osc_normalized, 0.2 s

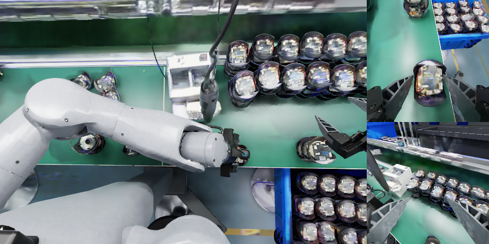R 243 -505 271, 70 38 -61, 48 -88 -1, 82. L 142 -331 23, -5 -49 -87, -100 9 0, 63. Camera 155 -203 749, 13 6 -99, 1 -100 -6

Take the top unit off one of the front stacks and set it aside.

[0.000, 0.000, 0.000, 0.000, 0.000, 0.000, -0.99, 0.003, 0.000, -0.003, 0.002, 0.003, 0.000, -1.00]
